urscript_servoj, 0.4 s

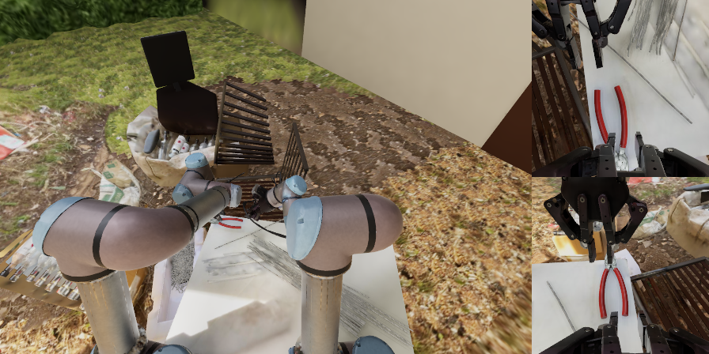R joints 93 -64 115 -157 -53 116, 572 71 73, 19 61 -77, 96 -29 0, 26. L joints 76 -70 105 -124 -100 -82, 564 195 74, -7 -16 -98, -93 37 0, 26. Camera -106 20 974, 71 -2 -71, -4 -100 -1
servoj([1.6158, -1.1250, 2.0064, -2.7324, -0.9171, 2.0185]) # right
rq_move(179) # right
servoj([1.3182, -1.2158, 1.8319, -2.1567, -1.7497, -1.4229]) # left
rq_move(179) # left

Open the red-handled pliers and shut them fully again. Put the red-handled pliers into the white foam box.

servoj([1.6577, -1.0401, 1.9766, -2.8193, -0.9305, 2.0739]) # right
rq_move(178) # right
servoj([1.3101, -1.1828, 1.8575, -2.2134, -1.7507, -1.4302]) # left
